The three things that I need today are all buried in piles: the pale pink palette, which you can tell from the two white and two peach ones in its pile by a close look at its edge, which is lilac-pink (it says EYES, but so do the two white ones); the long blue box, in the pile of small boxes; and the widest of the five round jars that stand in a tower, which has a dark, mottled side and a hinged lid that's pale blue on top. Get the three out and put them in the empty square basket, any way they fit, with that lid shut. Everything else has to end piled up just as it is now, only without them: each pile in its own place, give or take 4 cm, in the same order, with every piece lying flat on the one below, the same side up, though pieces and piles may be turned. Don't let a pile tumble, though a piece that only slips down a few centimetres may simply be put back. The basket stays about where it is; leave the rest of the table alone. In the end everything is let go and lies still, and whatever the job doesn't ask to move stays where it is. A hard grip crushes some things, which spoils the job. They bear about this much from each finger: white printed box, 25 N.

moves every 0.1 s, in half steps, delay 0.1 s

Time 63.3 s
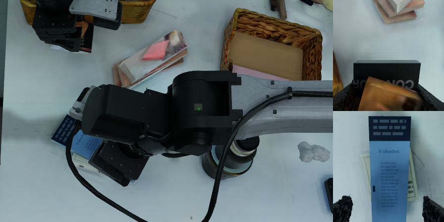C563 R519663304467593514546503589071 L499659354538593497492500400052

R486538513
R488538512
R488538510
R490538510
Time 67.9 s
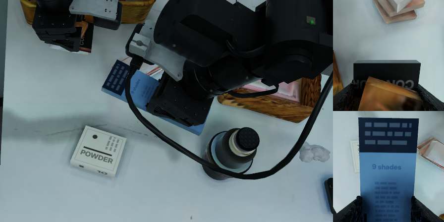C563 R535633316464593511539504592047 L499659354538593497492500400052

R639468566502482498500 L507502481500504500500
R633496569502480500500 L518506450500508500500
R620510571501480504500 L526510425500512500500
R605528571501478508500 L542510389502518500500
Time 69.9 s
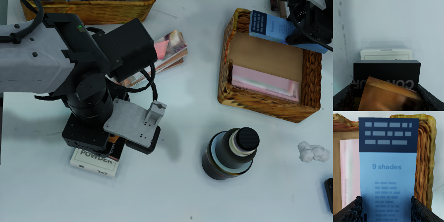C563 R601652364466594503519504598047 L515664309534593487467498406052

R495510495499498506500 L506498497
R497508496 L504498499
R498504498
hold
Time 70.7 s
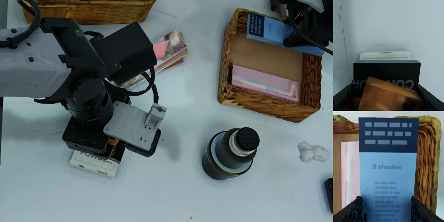C563 R601653364463593502517505598047 L516663309535593487466500406052

R500502500 L500506500
R500506500 L500510500
R500518500 L500520500
R500528500 L500528500
R498542502 L502534502
R497554505 L504538501
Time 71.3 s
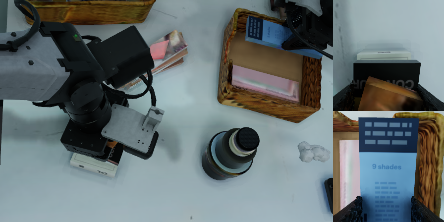C563 R601657363463593502518505598047 L515666308536593488466500406052

R497564507 L505538503
R495568507 L505538503
R495548509 L503528504
R494540511 L503524504
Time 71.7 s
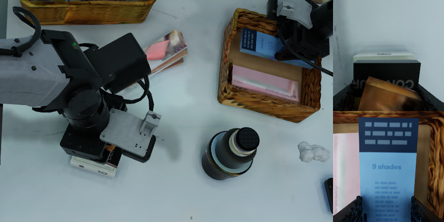C563 R601666363464593501518506598047 L516669308536592488466501406052

R492536512 L502522502
R495538507 L500522500
R496538503 L498522500
R496532503 L498520498
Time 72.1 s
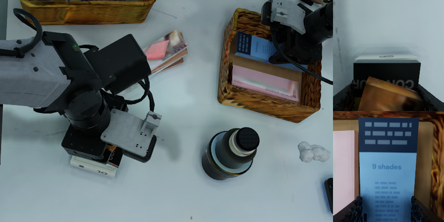C563 R601670364463593502518505598047 L516670309537592489466502406052

R496528503 L498518498
R496524503 L496518499497500505500
R496524501 L498518498
R498526500 L498516498
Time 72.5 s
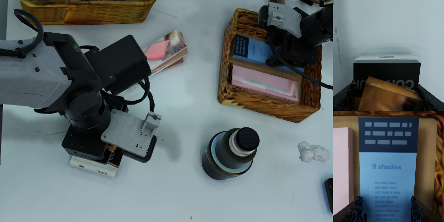C563 R601673364463593503518504598047 L516671309537592488466502406052

R498524498 L498510500
R500522498 L498504500
R498518498
R498516498
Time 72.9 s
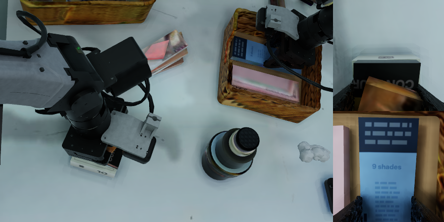C563 R601675364463593503517504598047 L516672309536592488466501406052

R499514496
R499514496
R499512494
R499512494
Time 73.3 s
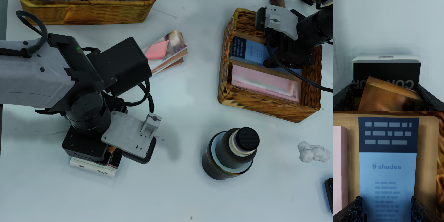C563 R600675365463593503517503598047 L516672309536593488466501406052

R501510494
R499506496
hold
hold
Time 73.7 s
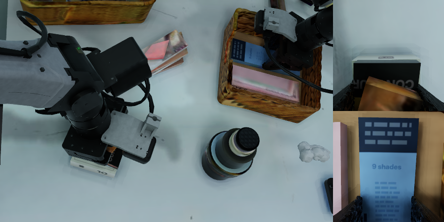C563 R601677364463593502518505598047 L516672309536593488466501406052

hold
R500500500500500500514 L498502498500500500534
R500500500500500500509 L500502498500500500534
L500500498500500500519
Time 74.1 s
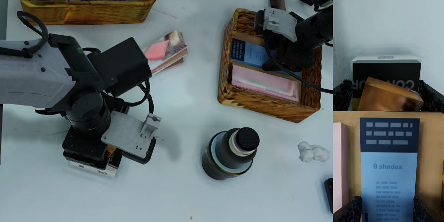C563 R601677364463593502517505598055 L516672309536593488466500406075

hold
L500494500
L500494500
L500494500
R502492500 L500484500
R502482500 L500472500
R502456500 L500442500
R500428500 L502410502
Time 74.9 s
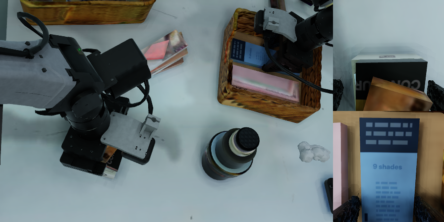C563 R601677364463593502517505598056 L516673308535593487466499406085

R500390500 L516392501500494488508
R502360500 L524392498497488480508
R511346482504500501537 L528422487489482473505
R522350462500500502537 L537442481484476466500
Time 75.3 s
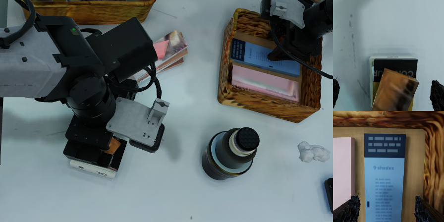C563 R599662366462592504517503598074 L518659309542590490470503405092

R531370446496498501519 L548452482485474458500
R533384442 L554458481486472452500
R533412444 L564454485489472445500
R529430446496500501500 L575446489494472440500
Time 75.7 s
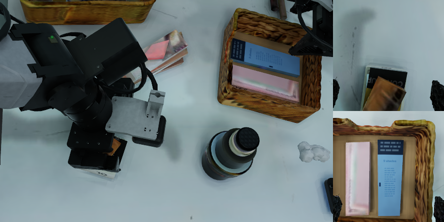C563 R602648362461592504517503598093 L520658306554584491483500402093

R526454453 L582438494498472438500
R522468462 L584434496499472435500
R515476471 L583428500501472435500
R514484473 L582426504505470434500
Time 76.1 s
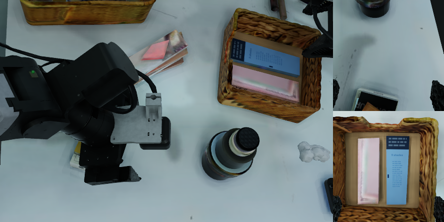C563 R604643358461592504518503598093 L527657302571570496495499400093

R512484478 L581420511509466434500
R512484478 L579414513511464431500
R510484478 L576410516513464431500
R511484480 L572408518513464431500
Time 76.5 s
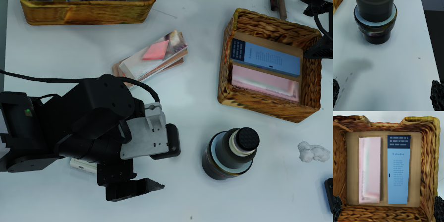C563 R604643357461592504518504598093 L535655300584554506507500400093

R509486482 L560418520510468441500
R506492487 L548424522510472450500
R503498493 L534428523507478458500
L525438518506486466500
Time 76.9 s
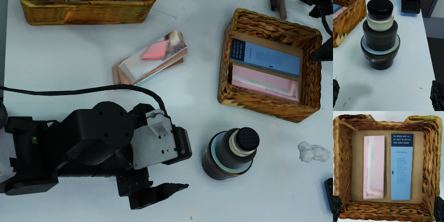C563 R606641355461592504518504598093 L542651299591537518519502402093

L516450513504490475500
L514458510503494481500
L513464506503494483500
L511466506503496483500
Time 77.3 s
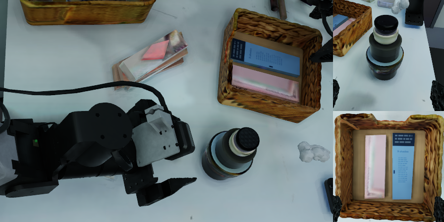C563 R606641355461592503517504598093 L543649301592532522522502403093

L511468504504496485500
L509476503502498489500
L504486501501498494500
L502492502
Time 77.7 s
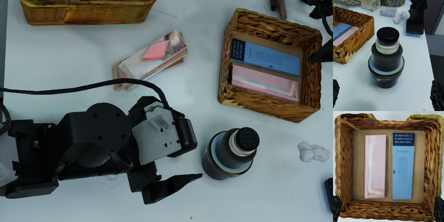C563 R606641355461592503517504598093 L545645301594526524524502403093

hold
hold
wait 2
L510506500
L518510501
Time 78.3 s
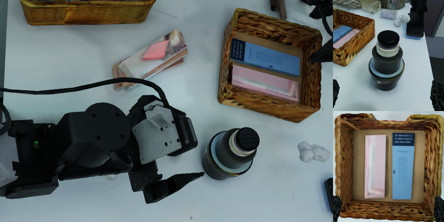C563 R606641355461592503517504598093 L545645302594525524525502403093

L544522507
L565522513
L559500514503502491500
L564492516504502487500
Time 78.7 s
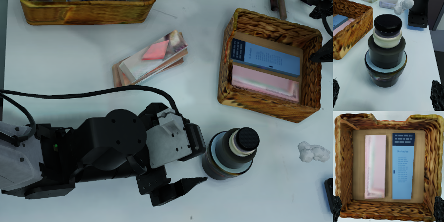C563 R606641355461592503517504598093 L550653302592531524524502403093

L568490517504502485500
L570498517504502489500
L562502516503502491500
L553496513503502491500
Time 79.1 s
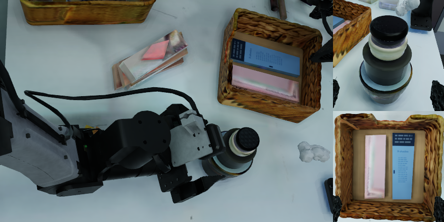C563 R606641355461592503517504598093 L558657305593529524524502403093

L549494512503502491500
L538494510503502491500
L532496509503502493500
L530496507503502493500
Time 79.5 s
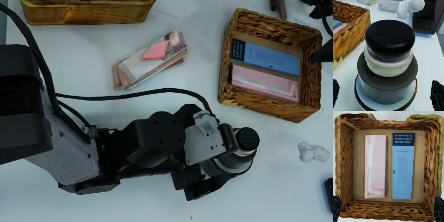C563 R606641355461592503517504598093 L564659306593527524524501403093

L530494507
L528494507
L525494506
L523494506
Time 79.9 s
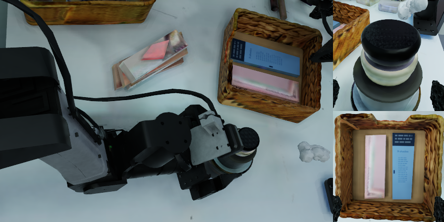C563 R606641355461592503517504598093 L567661307593526524525501403093

L523496506
L519494505
L517492503
L513490504
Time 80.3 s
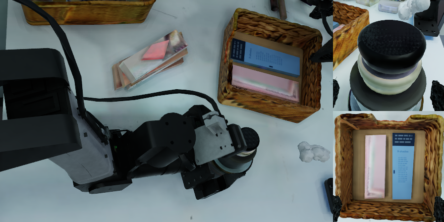C563 R606641355461592503517504598093 L568661307593526524525501403093

L513490504
L513490502
L513490502
L511492502
L506496501
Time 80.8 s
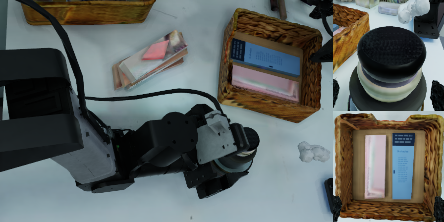C563 R606641355461592503517504598093 L570660308594525524525501403093

hold
hold
hold
hold
L500500500500500500495
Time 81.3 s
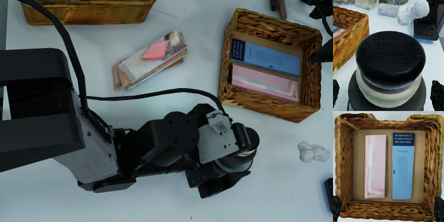C563 R606641355461592503517504598093 L570660308594525524524502403093

L498500500500500500495
L498500502500500500490
L498500502500500500490
L500500500500500500490
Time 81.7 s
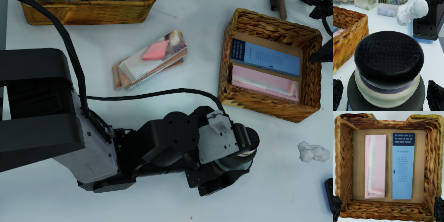C563 R606641355461592503517504598093 L570660307594525523524502403083

L500500498500500500490
L500500500500500500490
L498500502500498500490
L498500502500498500490
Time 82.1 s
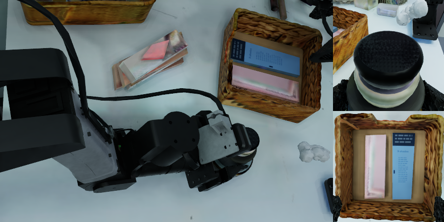C563 R606641355461592503517504598093 L570660307594525523524502403068

L500500500500500500490
L498500502500498502490
L498500502500498502495
L500500500500500502495
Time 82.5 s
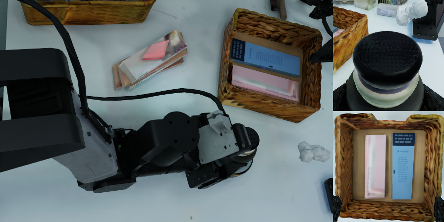C563 R606641355461592503517504598093 L570660307594525523524502403061

R500500500500500502500 L498494502500498502495
L498486500500498502505
R496500490 L498464500
R490500479 L498442500
R474498456500498498500 L493420497
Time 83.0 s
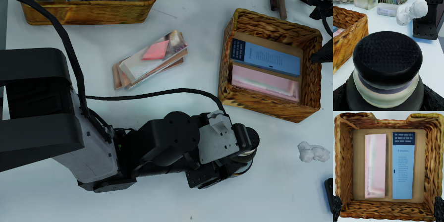C563 R606642354461592502518505598093 L570660307594527523523502403061

R461490436501500496500 L493400495
R444484410505500493500 L477410484
R444480400507506491500 L460432470
R446484396506512489500 L432464449
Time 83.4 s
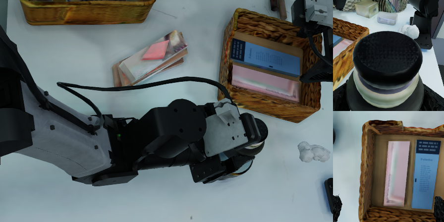C563 R597642340463593496510508599093 L568646306594523524524502403061

R450486397506516487500 L407492433
R452490399506520485500 L388504424497498505500
R453490402506522485500 L382498425
R457486414508524488500 L385490432496494499500
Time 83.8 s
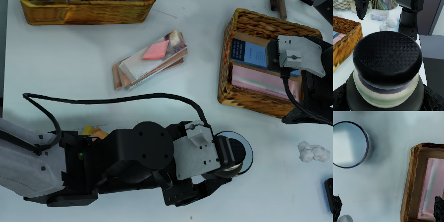C563 R587642322469595494508508599093 L555647295594526521521504402061

R459484428509524490500 L394490439495492497500
R463482449509522492500 L411498454496490499500
R467482463509520492500 L421508467496490503500
R478482479509518494500 L440514484497488505500
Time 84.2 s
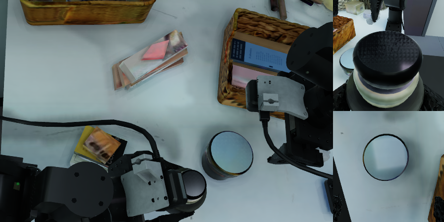C563 R580642307474596494511509599093 L541643283595523519519503402061

R484482491510516496500 L452514494497490505500
R492482501510512498500 L468516503497490505500
R497482509510510500500 L477516506497492505500
R498482511510508500500 L483514505497494505500
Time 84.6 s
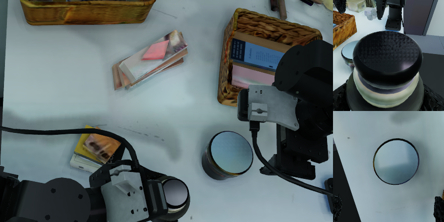C563 R577642303476597495516509598093 L535644281595524522522503402061

R498482511510506500500 L484510503496496503500
R498482511511504502500 L486508502
R498482511511504502500 L486506502
R497486509509502503500 L488506502
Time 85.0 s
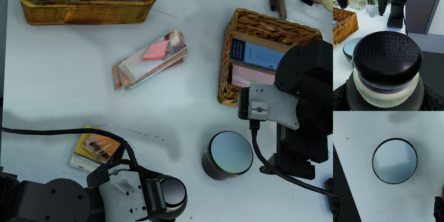C563 R577641303476597497517507598093 L535645281594525522522502403061

R499490506506502501500 L492504499
R501492504 L496504501
R500496502
hold
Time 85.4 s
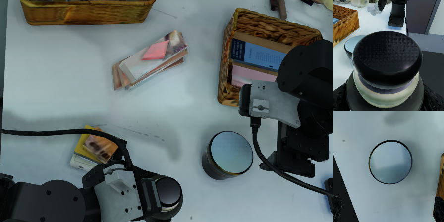C563 R577640304476597500518504598093 L533645281594525523523501403061

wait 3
R498508500
R496518501
R492544503
R490572504
R485596507
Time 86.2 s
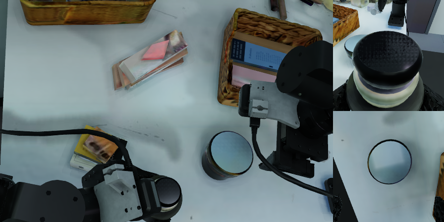C563 R578642304477597500518504598093 L533645281594525523523501403061

R475596508
R469580509501500506500
R467566510499500508500
R469558509499500508500
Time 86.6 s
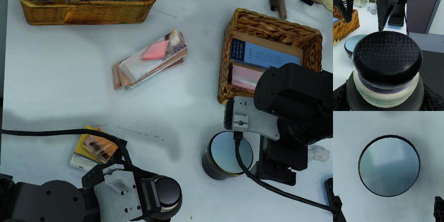C563 R577654305480598500519504598093 L533645281594525523523501403061

R475556506499500508500
R482550503
R484544503
R485538505
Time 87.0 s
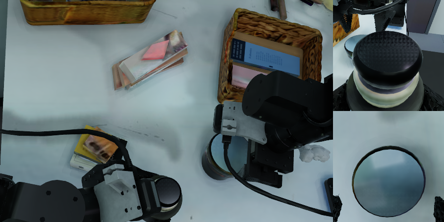C563 R575660305478597501519503598093 L533645281594525523523501403061

R489540504
R492542503
R494538501
R494536501
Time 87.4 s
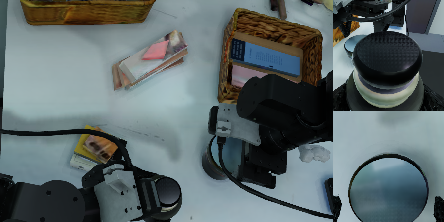C563 R573662305477597501518503598093 L533645281594525523523501403061

R494536501
R496532501
R498530500
R500524502
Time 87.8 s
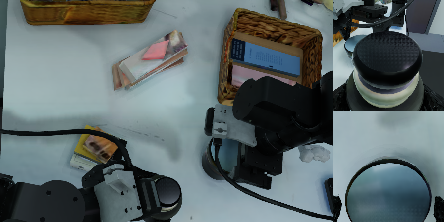C563 R573664306476597501518503598093 L533645281594525523523501403061

R500524502
R502524500
R502524500
R502520500
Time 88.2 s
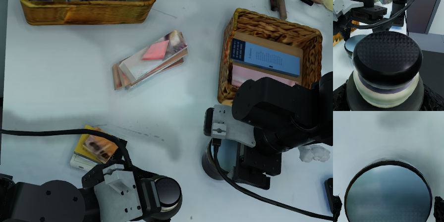C563 R573666306476597501518503598093 L533645281594525523523501403061

R498512500
R496504501
hold
hold
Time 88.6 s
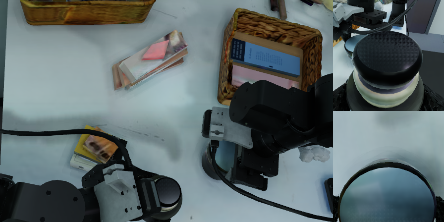C563 R572667306476597501519503598093 L533645281594525523523501403061

hold
R504500497
hold
hold
R502500498500498498495
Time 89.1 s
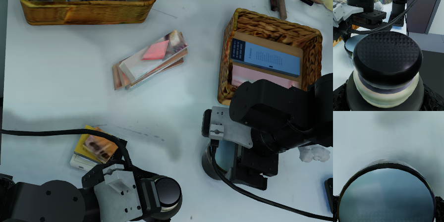C563 R572667306476597501519504598093 L533645281594525523523501403061

R502500500500498498495
R502500500500500498490
R502500500500500498490
R502500500500500498490
